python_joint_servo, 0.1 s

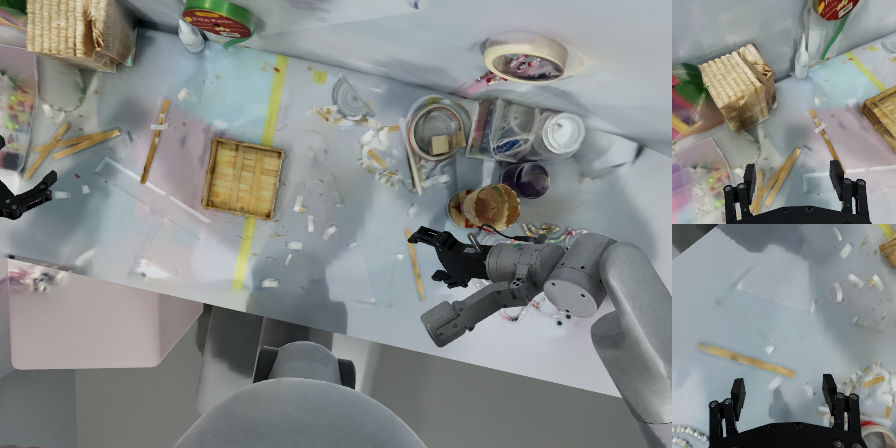R joints 13 64 -37 -120 -9 -12 74, 239 -151 93, -14 45 -88, 67 70 25, 71. L joints 44 20 -57 -119 -13 27 -67, 262 427 178, 75 -30 -59, -39 -92 -3, 71. Camera 300 60 848, -5 -8 -100, 20 -98 6
right.servo_j([0.228, 1.112, -0.640, -2.092, -0.161, -0.202, 1.287])
right.gripper.move(0.071)
left.servo_j([0.764, 0.351, -1.001, -2.069, -0.222, 0.468, -1.177])
left.gripper.move(0.071)

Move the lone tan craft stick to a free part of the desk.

right.servo_j([0.250, 1.130, -0.676, -2.095, -0.176, -0.210, 1.296])
